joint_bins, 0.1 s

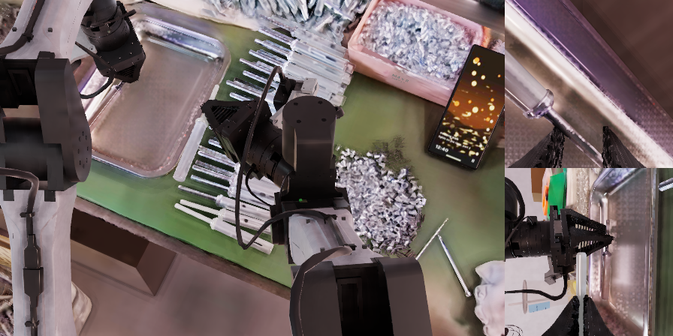R joints 30 122 65 36 -39 73, 411 191 101, 32 91 -28, -2 -29 -96, 5. L joints 25 147 132 -75 7 -115, 456 361 17, 4 -10 -99, 65 76 -5, 27. Camera 74 -32 813, 36 18 -91, 44 -90 0

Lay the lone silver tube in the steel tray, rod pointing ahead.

128 128 128 128 128 128 0 129 128 127 128 128 129 75
